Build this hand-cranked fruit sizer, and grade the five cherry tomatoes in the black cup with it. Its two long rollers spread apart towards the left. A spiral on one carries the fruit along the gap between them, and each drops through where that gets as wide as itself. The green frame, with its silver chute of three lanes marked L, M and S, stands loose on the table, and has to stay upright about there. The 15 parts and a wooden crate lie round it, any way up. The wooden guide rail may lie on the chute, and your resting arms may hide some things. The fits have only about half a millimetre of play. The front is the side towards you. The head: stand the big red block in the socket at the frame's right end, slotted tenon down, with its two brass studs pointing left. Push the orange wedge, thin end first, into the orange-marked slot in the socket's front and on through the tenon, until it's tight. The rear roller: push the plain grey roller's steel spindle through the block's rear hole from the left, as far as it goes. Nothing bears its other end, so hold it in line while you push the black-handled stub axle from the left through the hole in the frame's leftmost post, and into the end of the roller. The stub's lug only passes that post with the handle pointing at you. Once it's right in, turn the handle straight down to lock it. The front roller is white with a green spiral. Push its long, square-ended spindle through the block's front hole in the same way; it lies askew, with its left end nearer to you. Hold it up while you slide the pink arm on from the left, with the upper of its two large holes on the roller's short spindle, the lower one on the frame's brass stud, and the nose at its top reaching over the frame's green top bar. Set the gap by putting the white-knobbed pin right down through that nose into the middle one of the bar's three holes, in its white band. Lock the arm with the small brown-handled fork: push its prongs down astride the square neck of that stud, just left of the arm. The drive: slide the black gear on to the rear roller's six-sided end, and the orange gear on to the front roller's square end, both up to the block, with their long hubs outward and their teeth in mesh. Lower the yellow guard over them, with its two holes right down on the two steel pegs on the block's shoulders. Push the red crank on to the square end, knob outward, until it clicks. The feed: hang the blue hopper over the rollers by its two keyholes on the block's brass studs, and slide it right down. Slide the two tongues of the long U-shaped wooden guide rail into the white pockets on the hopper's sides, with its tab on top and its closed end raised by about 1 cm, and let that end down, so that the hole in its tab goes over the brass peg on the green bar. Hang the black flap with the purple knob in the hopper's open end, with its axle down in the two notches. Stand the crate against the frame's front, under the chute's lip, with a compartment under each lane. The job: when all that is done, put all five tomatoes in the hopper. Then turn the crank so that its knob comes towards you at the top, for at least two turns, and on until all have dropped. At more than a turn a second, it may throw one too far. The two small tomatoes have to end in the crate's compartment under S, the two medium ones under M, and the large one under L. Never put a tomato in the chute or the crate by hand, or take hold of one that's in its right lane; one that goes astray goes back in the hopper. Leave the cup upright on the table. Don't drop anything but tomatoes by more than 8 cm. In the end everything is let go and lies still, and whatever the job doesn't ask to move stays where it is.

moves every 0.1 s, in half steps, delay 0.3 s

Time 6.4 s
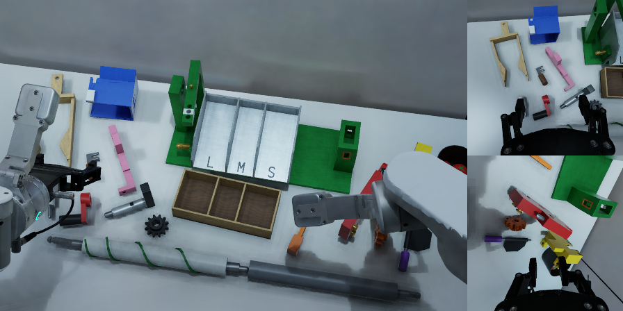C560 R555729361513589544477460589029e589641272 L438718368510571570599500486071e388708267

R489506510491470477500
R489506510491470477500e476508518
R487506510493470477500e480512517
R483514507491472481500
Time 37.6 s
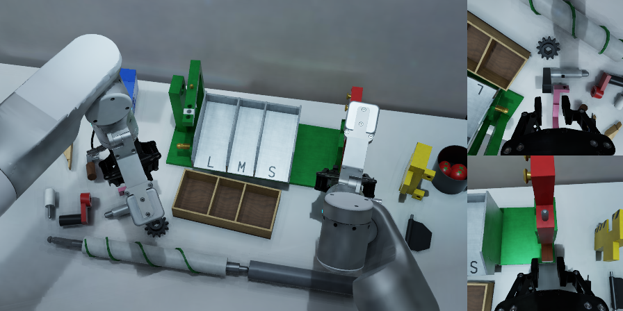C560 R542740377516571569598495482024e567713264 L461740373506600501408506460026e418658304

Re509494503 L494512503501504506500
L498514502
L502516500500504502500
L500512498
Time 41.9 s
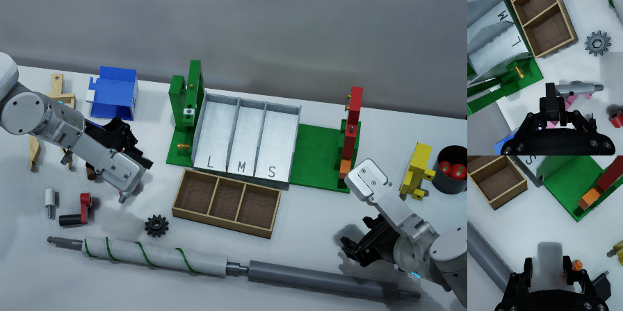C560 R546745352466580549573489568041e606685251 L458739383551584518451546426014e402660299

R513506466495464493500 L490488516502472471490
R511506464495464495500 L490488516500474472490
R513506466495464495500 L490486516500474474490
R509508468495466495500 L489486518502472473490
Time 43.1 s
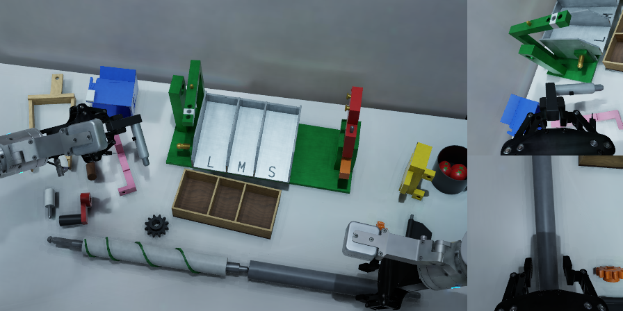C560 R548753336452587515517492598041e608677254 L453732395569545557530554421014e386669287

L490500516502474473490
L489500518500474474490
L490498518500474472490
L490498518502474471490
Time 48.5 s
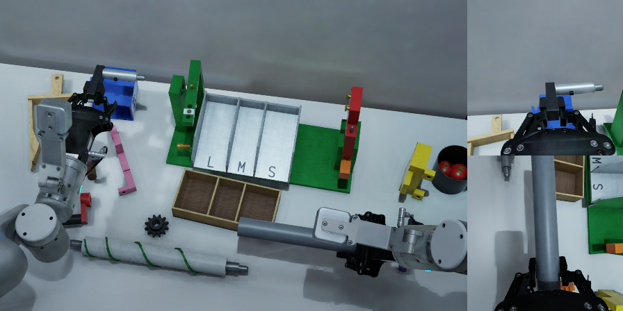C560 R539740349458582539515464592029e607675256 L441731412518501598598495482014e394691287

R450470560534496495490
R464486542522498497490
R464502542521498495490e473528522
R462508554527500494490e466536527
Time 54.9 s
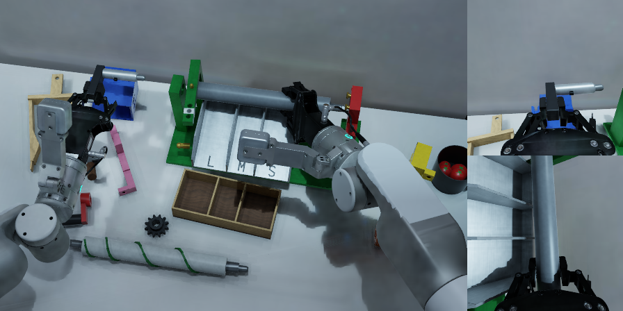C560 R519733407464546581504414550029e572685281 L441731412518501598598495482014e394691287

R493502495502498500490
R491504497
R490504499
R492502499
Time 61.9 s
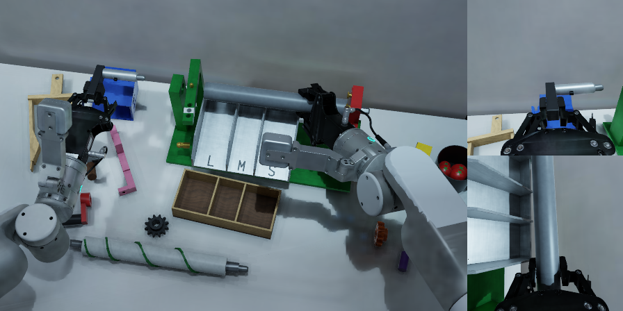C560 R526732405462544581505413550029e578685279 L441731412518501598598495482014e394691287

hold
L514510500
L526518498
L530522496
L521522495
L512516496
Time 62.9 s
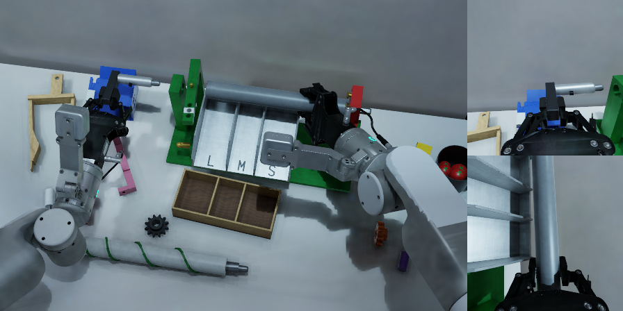C560 R526732405462544581506413550029e578685279 L447735411518501598598495482014e398693289

L516506496
L514506496
L508504497
L502504498
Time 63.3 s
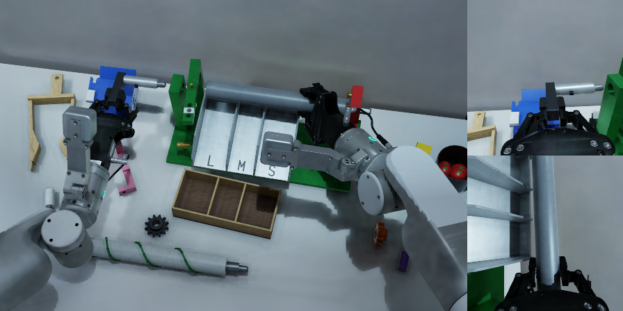C560 R526732405462544581506413550029e578685279 L450735411518501598598495482014e399694290

L500504498
L500504498
L500504498
L500504498
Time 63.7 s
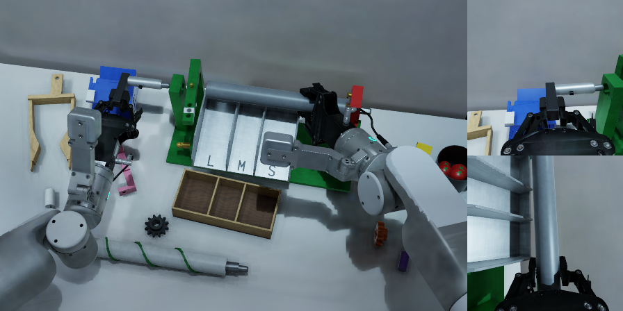C560 R526732405462544581505413550029e578685279 L451735411518501598598495482014e400694290

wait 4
L506500499
L512500498502500498490
L516498498
L514500498
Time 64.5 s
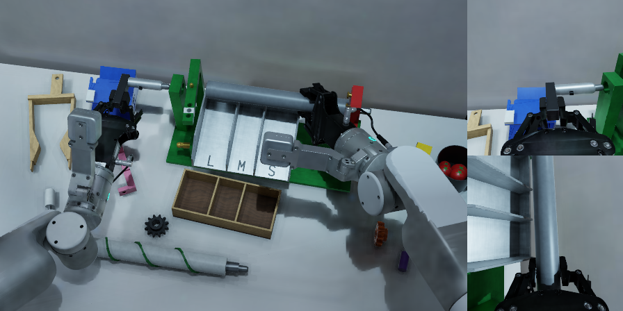C560 R526732405462544581505413550029e578685279 L451736410518501598598495482014e400694290

L508498499
L506498499
hold
hold
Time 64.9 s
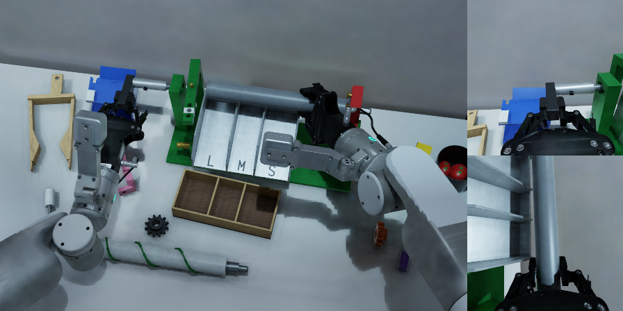C560 R526732405462544581505413550029e578685279 L453736410517500598598494483014e401695290

L508498499
L514498498
L514500498
L514498498
L514498498502502498490
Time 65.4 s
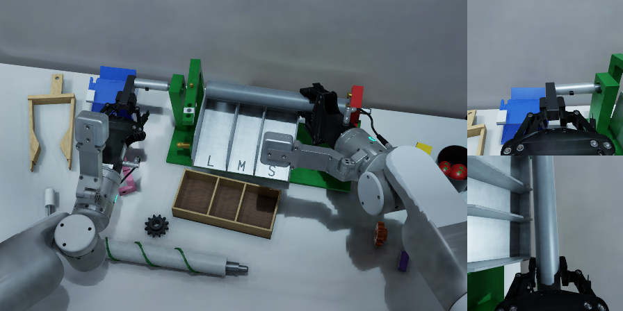C560 R526732405462544581505413550029e578685279 L454736410517500598598494483014e401695290

L512498498
L506500499
L506500499
L506498499
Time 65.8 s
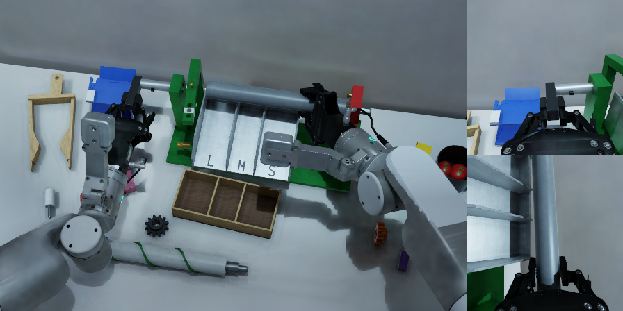C560 R526732405462544581505413550029e578685279 L456736410518499598598494482014e402695291

hold
hold
hold
L510498499
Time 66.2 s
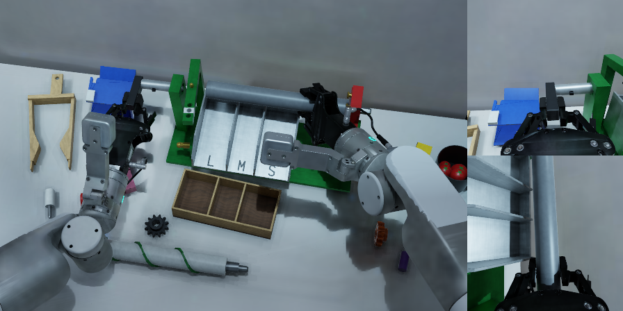C560 R526732405462544581505413550029e578685279 L457736410518499598598494482014e402696291

L518498497
L524498496
L522498497
L518498497
L516498498
L514498498
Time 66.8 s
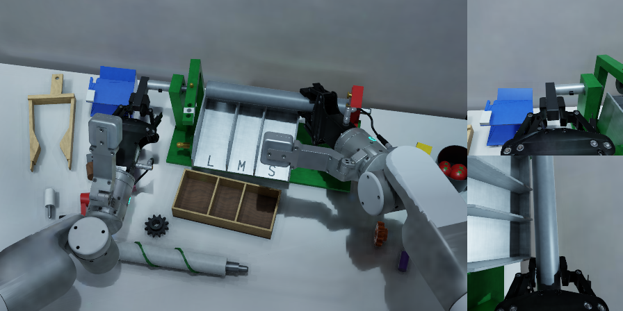C560 R526732405462544581505413550029e578685279 L460735409518499598598493482014e404696291

L516498498
L516498498
L514498498
L508498499
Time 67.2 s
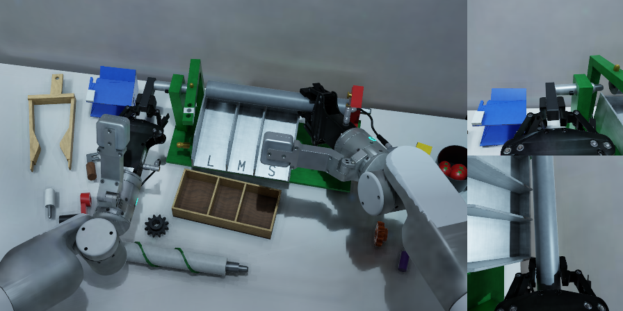C560 R526732405462544581505413550029e578685279 L463735408518499598598493482014e405696292

L506498499
L504498499
L504498499
hold
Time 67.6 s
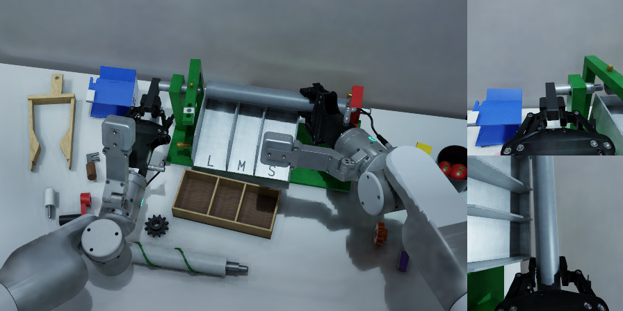C560 R526732405462544581505413550029e578685279 L464735408518499598598493482014e406696292

hold
hold
hold
hold
R500500498500498498490
R499500496500496498490
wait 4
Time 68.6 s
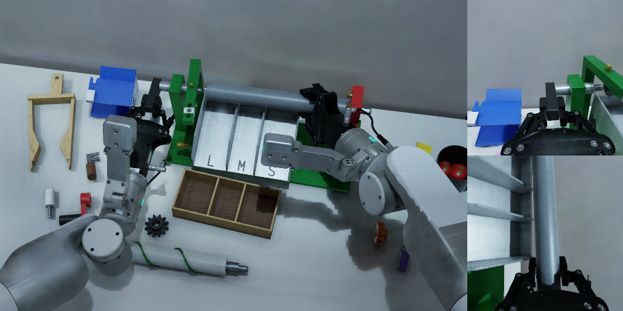C560 R526732405462544581504413550029e578685279 L465735408518499598598493482014e406696292

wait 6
L506500499
L512500498
L510500499
L506500501
L508500501
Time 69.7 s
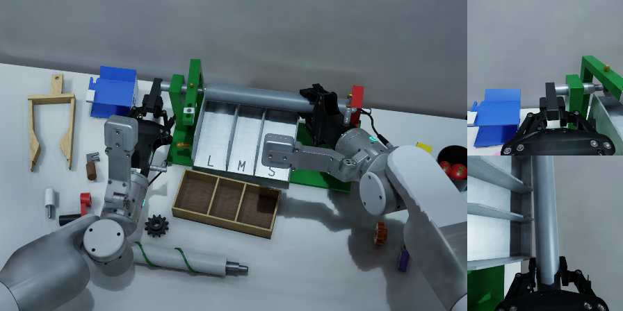C560 R526732405461545581504413550029e578684279 L466735408519499598598493481014e406696292

L506502501
L504502499
hold
hold
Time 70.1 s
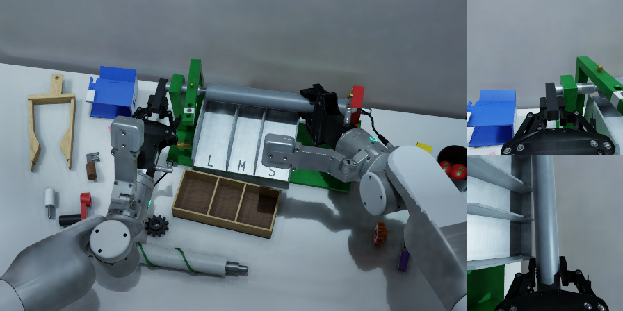C560 R526732405461545581504413550029e578684279 L467735408518499598598493482014e407696293

hold
R500500500500500500514
R500500500500500500509
R506492487500500500507
R500482476
R501482478
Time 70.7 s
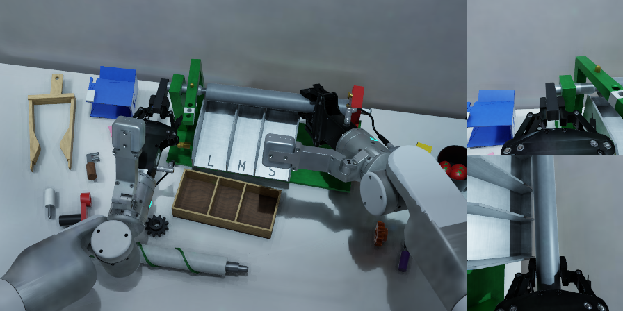C560 R528733405462545581504414550037e579684278 L468735407519499598598493481014e407697293

R497484482
R495484482
R498486484
R496486486
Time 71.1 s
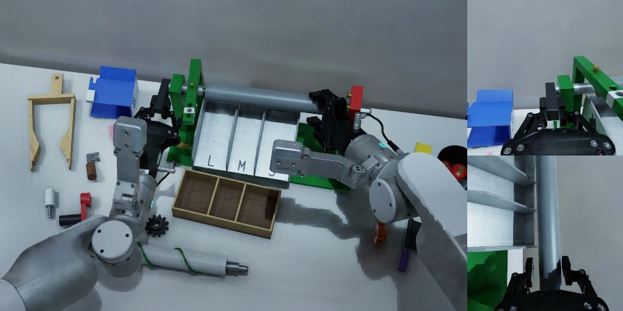C560 R530731401462546581503414550037e584684276 L468735407519499598598493481014e407697293

R496486488
R496486488
R496486488
R495488493
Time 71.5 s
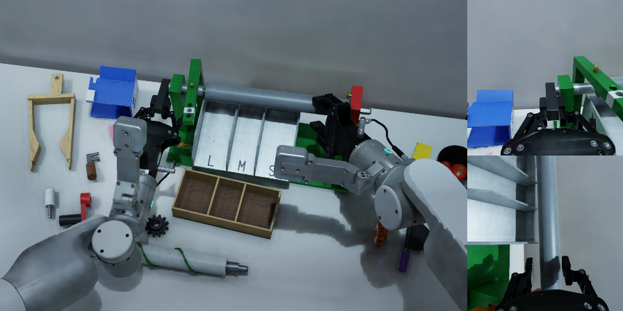C560 R531730398462546581503414550037e587683273 L468735407519499598598493481014e407697293

R493490497
R490492499
R490492501
R490492501
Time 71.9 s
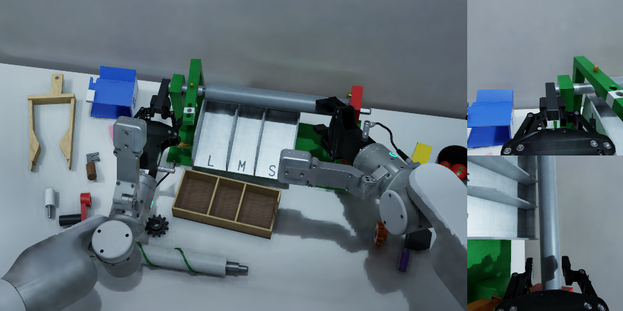C560 R532729396462546581503414550037e589683272 L468735407519499598598493481014e407697293

R490492501
R490494499
R494496499
R496498501
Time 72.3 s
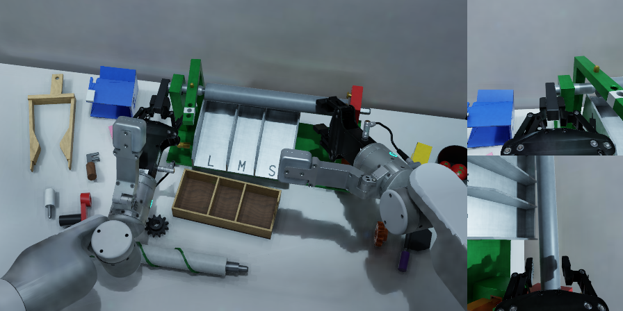C560 R532728397462545581504414550037e589683272 L468735408519499598598493481014e407697293

hold
hold
L504500499
L508500501
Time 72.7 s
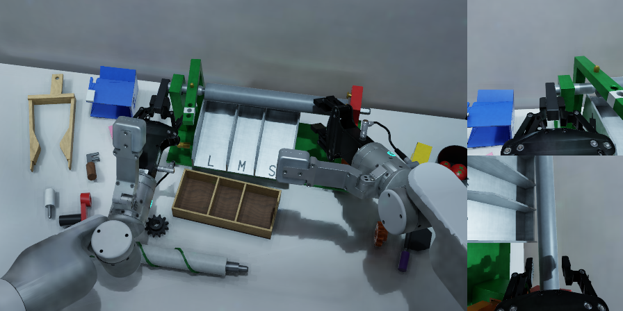C560 R531728396461545581504414550037e589683272 L468735408519499598598493481014e407697293

L512498500502500500490
L516498498
L514498498
L514498498
L514498498
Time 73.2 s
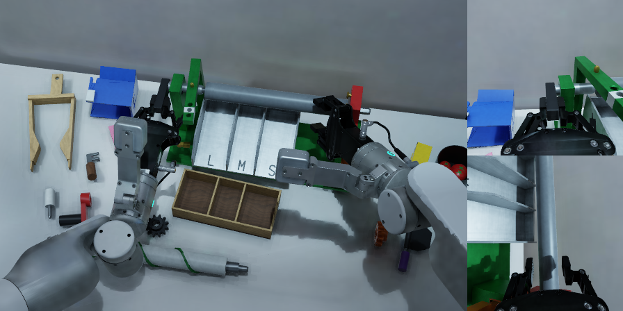C560 R531728397461545581504413550037e589683272 L468735408517498599598493483014e408697293

L514498498
L514498498
L514498498
L514498496
L514498496
L514498498
L512498498
L512498496
L512498496
L512498496
L508498499
L504498499502506502490
L504498499
L496498501
L494498499500498500490
L494500499
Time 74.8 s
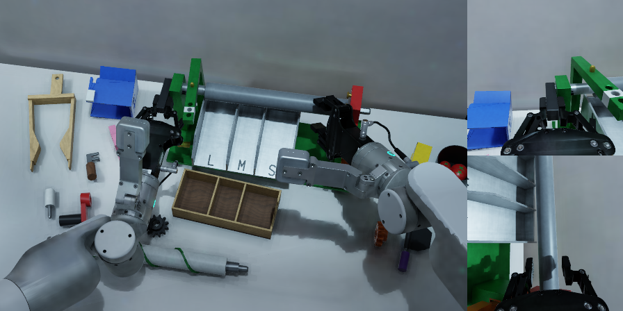C560 R531728397461545581504413550037e589683272 L469735408519498598598494481014e408697293

L494502499
L492502501
L494502503
L497502505
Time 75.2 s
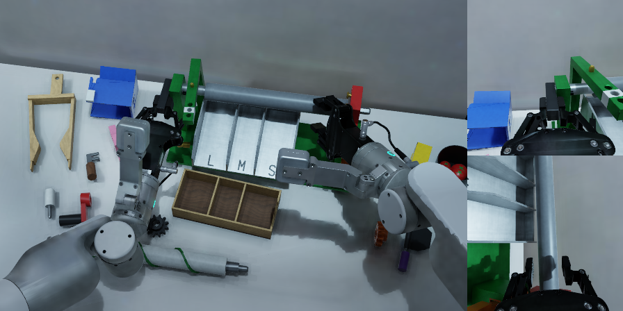C560 R531728397461545581504413550037e589683272 L469735408519498598598494481014e408697293

L497500505
L497498505
L498498502
L498496500
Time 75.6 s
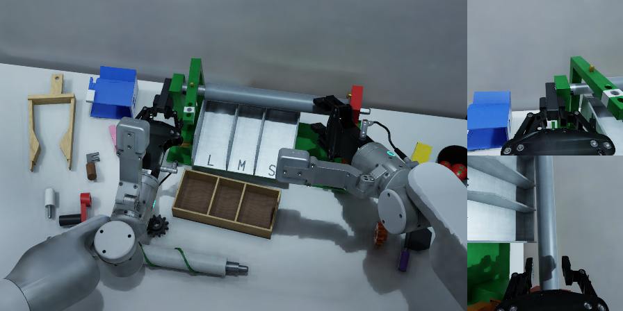C560 R531728397461545581504413550037e589683272 L469735408520497598598494480014e408697293

L498498498
L500498498
L500500498
L502502498
L502502500
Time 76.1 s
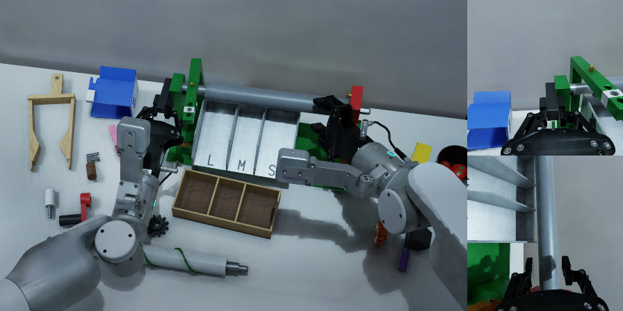C560 R531728397461545581504413550037e589683272 L470735408519498598598494481014e408697293

L502502502
hold
L500500502
L500500500
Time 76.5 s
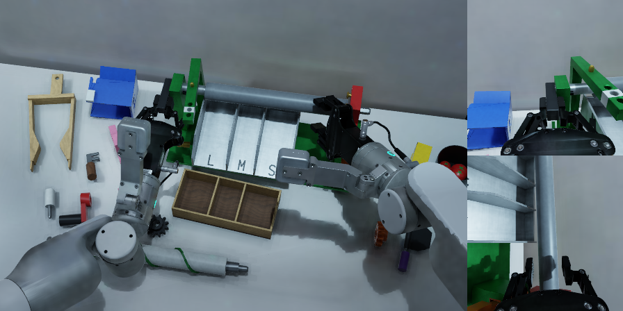C560 R531728397461545581504413550037e589683272 L470735408519498598598494481014e409697293

hold
L500500500
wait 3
L500500500500500500514
L500500500500500500509
L494494475498500500507
L489490451496500501500
L488474459487502506478
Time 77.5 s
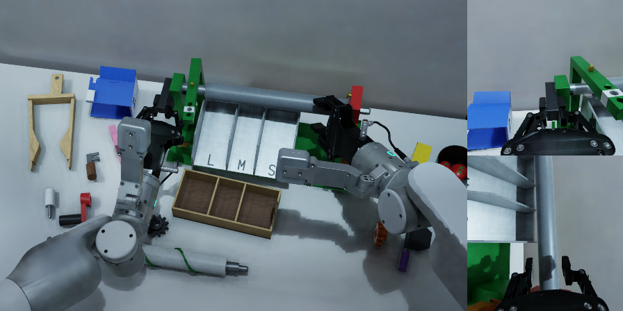C560 R531728397461545581504413550037e589683272 L470735408519498598598494481018e408697293

L493458477479506509478
L493446509477506509487
L493456533475506512500
L497474533485504508500
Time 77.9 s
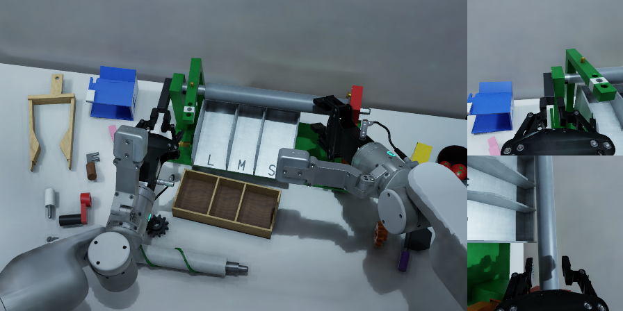C560 R531728397461545581504413550037e589683272 L469733400520507598598496480007e401692291

L495488523494502503500
L496508513
L494506513496500503500
L496508515
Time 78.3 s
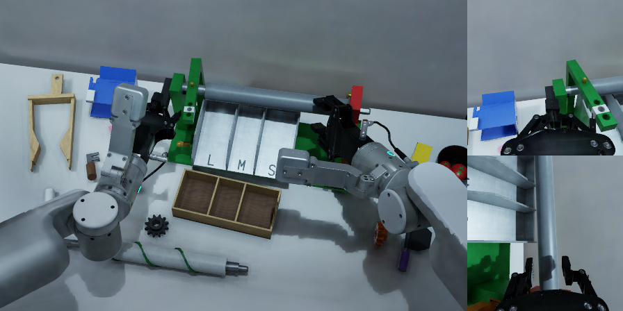C560 R531728397461545581504413550037e589683272 L468727404524522595597499476000e396684292

L496504513498498502500
L497502507
L494498503
L494498503
